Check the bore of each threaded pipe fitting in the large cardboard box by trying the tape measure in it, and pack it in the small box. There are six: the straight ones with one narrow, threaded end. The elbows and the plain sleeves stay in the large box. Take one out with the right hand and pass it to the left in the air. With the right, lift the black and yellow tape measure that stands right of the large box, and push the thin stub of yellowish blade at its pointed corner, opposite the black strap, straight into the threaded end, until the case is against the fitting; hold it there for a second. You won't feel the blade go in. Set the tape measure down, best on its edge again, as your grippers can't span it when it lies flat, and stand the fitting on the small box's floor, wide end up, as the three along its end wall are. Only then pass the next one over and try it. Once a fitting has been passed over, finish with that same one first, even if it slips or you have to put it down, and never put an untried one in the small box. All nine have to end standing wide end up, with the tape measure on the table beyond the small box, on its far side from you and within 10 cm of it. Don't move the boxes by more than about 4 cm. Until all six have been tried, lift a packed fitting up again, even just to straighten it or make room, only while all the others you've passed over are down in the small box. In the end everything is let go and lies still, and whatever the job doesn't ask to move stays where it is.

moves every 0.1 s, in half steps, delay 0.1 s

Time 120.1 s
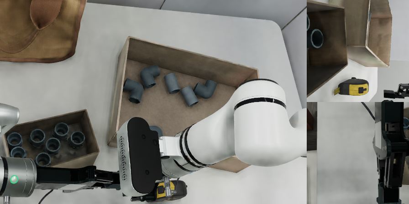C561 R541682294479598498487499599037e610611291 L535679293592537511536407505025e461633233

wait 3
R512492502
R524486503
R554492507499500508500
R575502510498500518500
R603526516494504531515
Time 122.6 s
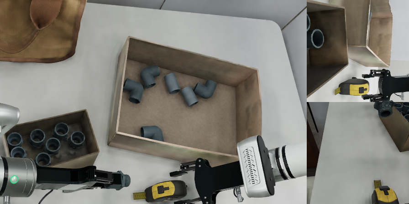C561 R569703296437577491486500599052e646626258 L535679293592537511537407505025e461633233

R482518496
R494508499502498500460
R498506498500498500460
R500504498500500500460
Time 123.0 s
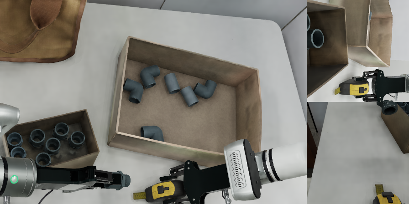C561 R566706296436576491485499599040e643628258 L535679293592537511537407505025e461633233

R500504498500500500469
R502504498500500500468
R500504500500500500469
R500488500500500502490
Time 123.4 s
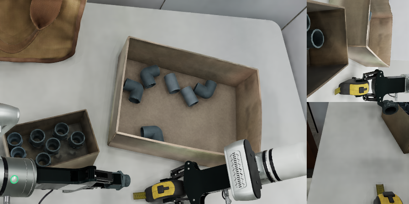C561 R566706296436576491485499599032e643628258 L535679293592537511537407505025e461633233

R498474500499502504490
R490442501497502520490
R486420502495502534490
R479412503492504541490
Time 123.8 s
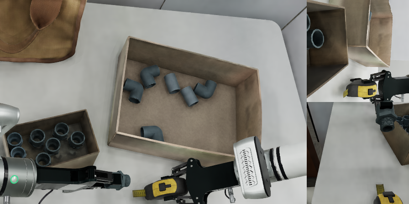C561 R564698296429569490485498599032e644628257 L535679293592537511537407505025e461633233

R474414500492504545490
R474436499493504533490
R478458495495502520490
R490480499499500508490
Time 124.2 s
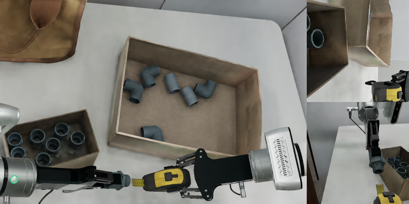C561 R560684296413549490488499599032e644629255 L535679293592537511537407505025e461633233

R496492499
hold
hold
R494494499
R490492499502498502490
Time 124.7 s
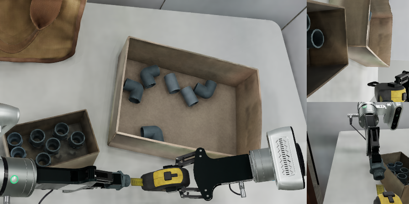C561 R559682296412547489488499599032e644629255 L535679293592537511537407505025e461633233

R490494501504496503490
R490494501
R486492498
R488494498
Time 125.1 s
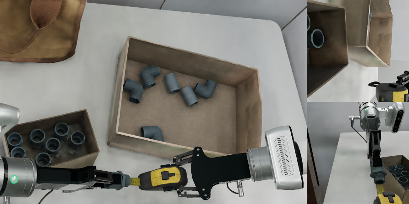C561 R557681296412546489486498599032e644629256 L535679293592537511537407505025e461633233

R488496498
R486496496
R486496496
R488496496
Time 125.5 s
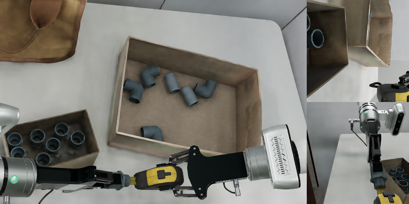C561 R555680296412546489486498599032e643629256 L535679293592537511537407505025e461633233

R486496496
R486496496
R488498496
R486496496
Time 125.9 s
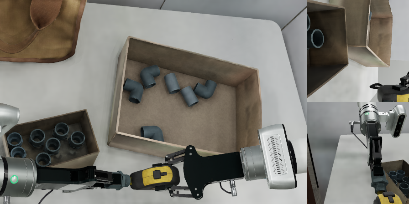C561 R553679295412546489486498599032e643630256 L535679293592537511537407505025e461633233

R488496496
R492496497
R492498497
R490498497
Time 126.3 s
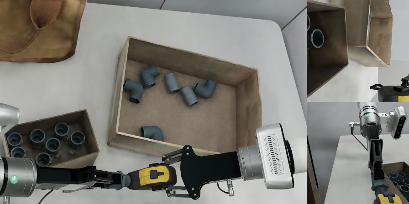C561 R551678295412546489486497599032e643630256 L535679293592537511537407505025e461633233

R490498497
R490496497
R488494496
R500500500
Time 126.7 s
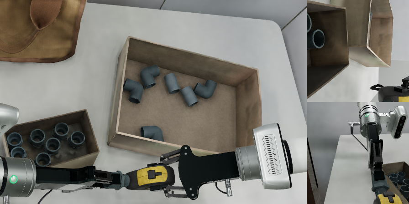C561 R550678295412547489487498599032e642630256 L534679293592537511537407505025e461633233

R500500500500500500490
hold
hold
hold
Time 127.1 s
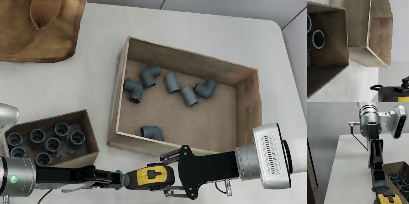C561 R550678295412547489487498599032e642630256 L534679293592537511537407505025e461633233

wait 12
R502500500
R504502501
R521508507500500502490
R537512511
R543502538495510493490
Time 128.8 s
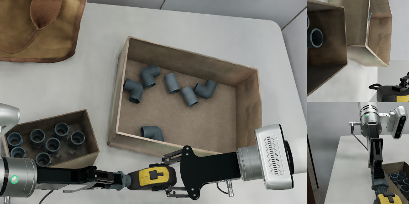C561 R552679295412546489486498599032e643629256 L535679292592537510536407505025e461633233

R541486558492518485490 L496502501
R507478582491532475490
R474480589490542466490
R434490586496544469490
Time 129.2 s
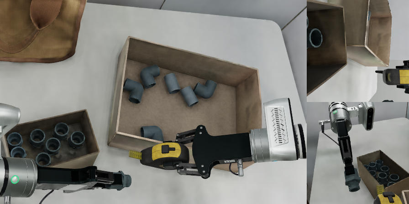C561 R555676307417556500506508599032e645626260 L535679292592537510536407504025e461633233

R414502583500544470490
R400502579503544476490
R392498582507544479490e380524565
R389500578508546483490e350534546
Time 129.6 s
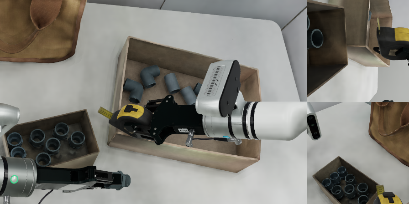C561 R539677323435572523542510590032e635624272 L535679293592537511537407504025e461633233

R383498571508548487490
R388508566509546491490
R393516560509544493490
R421548546507532495490e379482500
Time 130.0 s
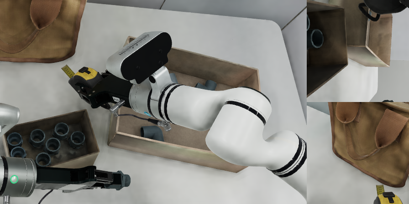C561 R518680339454576546573502569032e605627279 L535679293592537511537407504025e461633233

R439572534508520497490e408480492
R473592523506512497490
R485592510506504497490
R492570503
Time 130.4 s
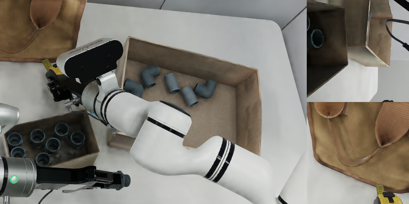C561 R509694345463575554582500557032e588625277 L535679293592537511537407505025e461633233

R497542510
R495520507
R501508508
R501500508
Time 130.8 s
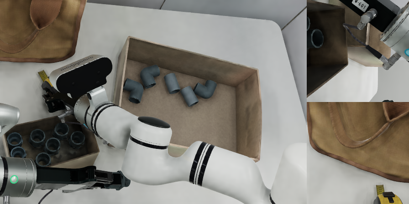C561 R508706344463575555583499556032e583621279 L535679293592537511537407505025e461633233

R505498509
R505498509
R507498509
R505498509
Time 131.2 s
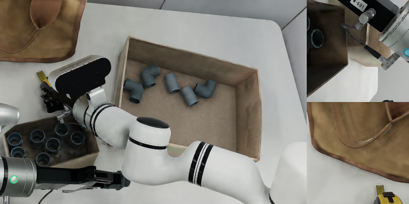C561 R507706344463575555582499557032e582621279 L535679293592537511537407505025e461633233

R507498509
R505498507
R503500504
hold
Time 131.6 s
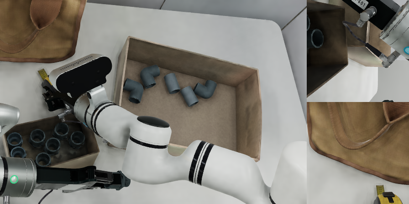C561 R508706345463575556582498557032e582621279 L535679293592537511537407505025e461633233

hold
hold
hold
R498500500500498500515
R498500500500498500515
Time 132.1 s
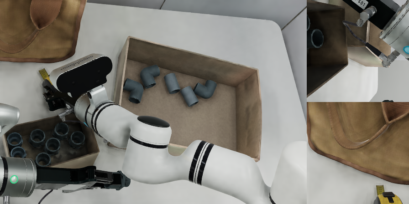C561 R508706345463575556582498557032e582621279 L535679293592537511537407505025e461633233

R500500500498500500513
hold
hold
hold
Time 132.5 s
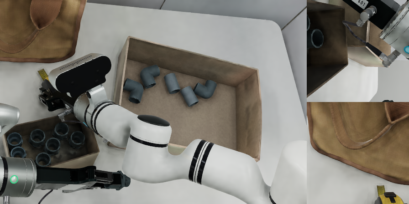C561 R507706345463575555582498558045e582620279 L535679293592537511537407505025e461633233

hold
hold
hold
R505488493
R510478483
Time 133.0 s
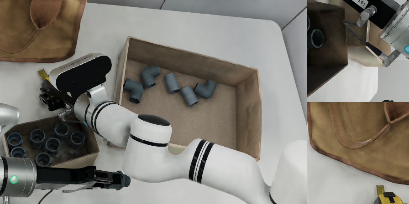C561 R508705345463575555582498557045e583620280 L535679293592537511537407505025e461633233

R526458471e555482540
R540444461e566472547
R552428459
R560422456
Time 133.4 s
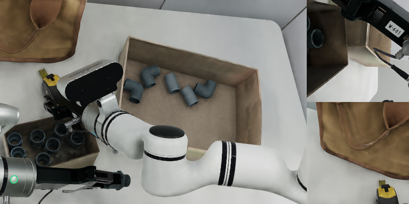C561 R511695336462575554582500558045e593617286 L535679293592537511537407505025e461633233

R579434470 L497500504497500506490
R595446487 L495500507496498514490
R618464506 L485502518494498531490
R623472515 L476502527490496547490
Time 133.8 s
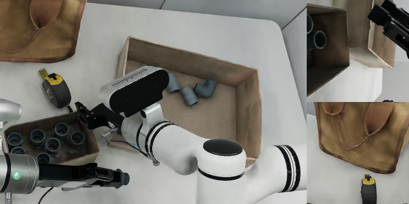C561 R523683330462575555581499558045e607614290 L534679293591541510541409507025e460632233

R633478520 L469500536491496555490
R627476517 L467498538492496559490
R623476517 L464502542492496561490
R619474518e612464450 L466500542492498561490
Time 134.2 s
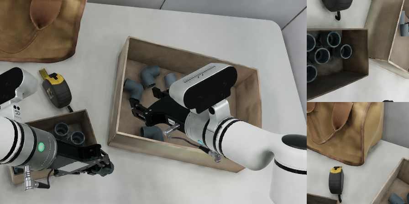C561 R550676332463575555581498558045e632606288 L528680299565576508573435521025e455623245

R589482512e581478454 L468504540492496561490
R562494504 L472504541494496562490
R524496499 L475506539494496560490
R508496501 L483502536494496556490
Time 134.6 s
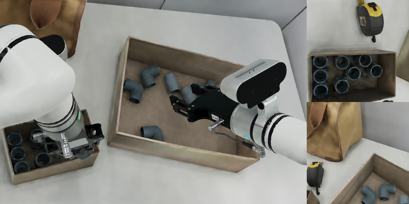C561 R565673334464575555582498557045e647601281 L520682307526597503592475531025e463611265

L491500525495498540490
R496500497 L500498516497500526490
R496500497 L499500506498500512490
R496500497 L504500501
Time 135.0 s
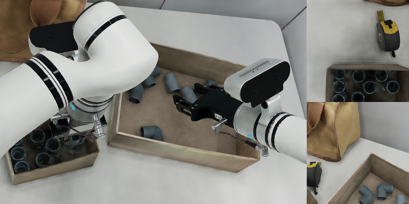C561 R566673335464575555582498557045e648600281 L517683312500600500594500534025e477604276

hold
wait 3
L502510498
L502522498
L503544496
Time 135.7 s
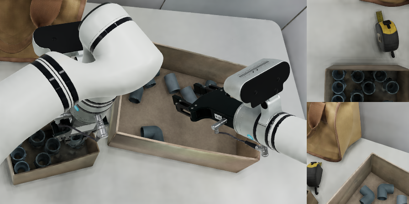C561 R566673334464575555582498557045e648600281 L517684312500600500594500533025e479604276

L505560495
L506568489
L508566489
L506558489
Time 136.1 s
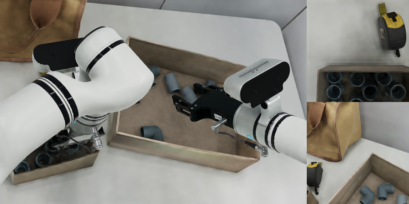C561 R566673334464575555582498557045e648600281 L518694311500600501594500533025e480608274

L505552491
L503540492
L503532494
L502522498
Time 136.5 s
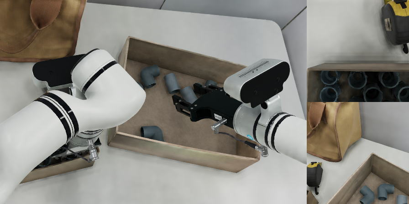C561 R566673334464575555582498557045e648600281 L518705310500600500594500533025e482613272

L502514498
L502506500
hold
hold
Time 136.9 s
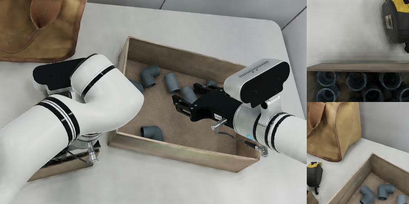C561 R566673334464575555582498557045e648600281 L518707310500600500594500533025e483614271

hold
L500502500500498500514
L500502500500498500509
L500500500500500500507
hold
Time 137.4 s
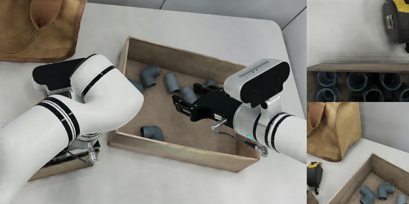C561 R566673334464575555582498557045e648600281 L518707310500600500594500534033e483614271

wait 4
L500498500
L500494500
L498472500
L498452502
L493422505
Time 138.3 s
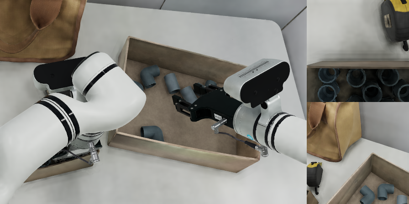C561 R566673334464575555582498557045e648600281 L519704309500600500594500533033e482613272

L491398505
L475396489503500496500
L458406470503500490500
L425442443503496476529
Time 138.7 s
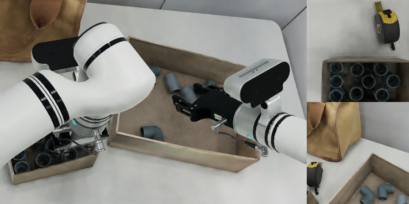C561 R566673334464575555582498557045e648600281 L517685307504600501595496532033e473608271

L407468429505496464529
L392490417501494460519
L398496420502494458500
L422502437500494470500e436520360
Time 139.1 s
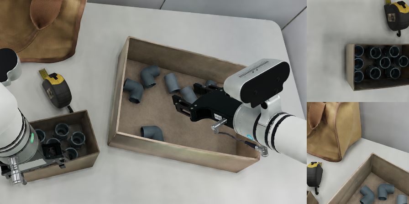C561 R566673334464575555582498557045e648600281 L502677293530595504591470530061e447611252

L446502454499492480500e470514405
L483500478500496488500
L491502491
hold
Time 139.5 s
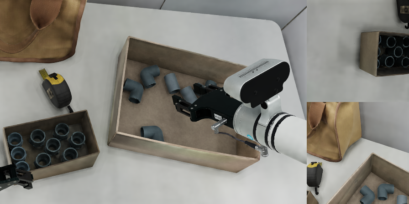C561 R566673334464575555582498557045e648600281 L493677286542591505585459533062e439613233

hold
hold
hold
hold
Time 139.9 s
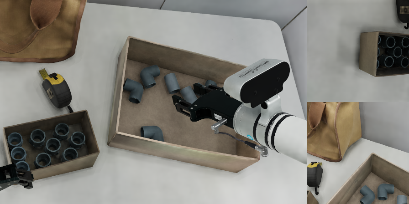C561 R566673334464575555582498557045e648600281 L493677286542591506585458533062e439613233

hold
hold
hold
hold
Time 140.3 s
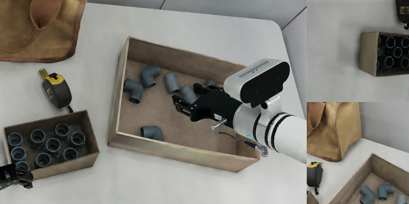C561 R566673334463575555582498557045e648600281 L493677286542591506585458533062e439613233

hold
hold
hold
hold
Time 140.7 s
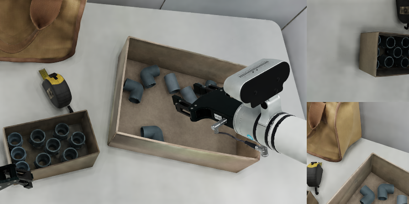C561 R566673334463575555582498557045e648600281 L493677286542591506585458533062e439613233

done
